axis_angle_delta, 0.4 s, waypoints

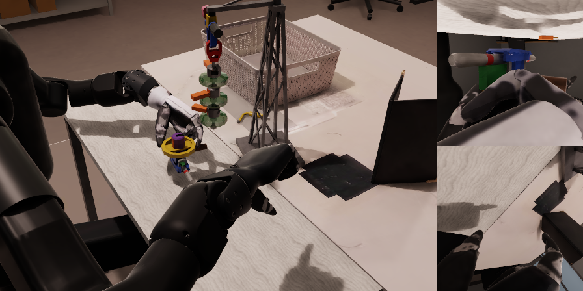R 425 -278 153, 56 2 -83, 59 69 42, 82, tips 6 73 173, 7 171 176, -12 101 122, -23 102 121, -37 101 123. L 374 19 82, -59 -80 -10, 81 -59 1, 72, tips 29 90 164, 30 181 167, 30 111 106, 50 114 101, 65 118 97. Camera 47 -779 683, 39 72 -58, 88 -48 -1

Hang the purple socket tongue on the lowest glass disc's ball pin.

right position: 2.4 1.0 -1.7; rotation: 0.75 0.51 -0.42 14.0; gripper: 8.0; thumb: 0.0 0.1 0.0; index: 0.0 0.0 0.0; middle: 0.0 0.0 0.0
left position: 4.2 -0.5 0.7; rotation: -0.08 -0.06 0.99 8.7; gripper: 5.6; thumb: 0.0 0.0 0.0; middle: 0.0 0.0 0.0
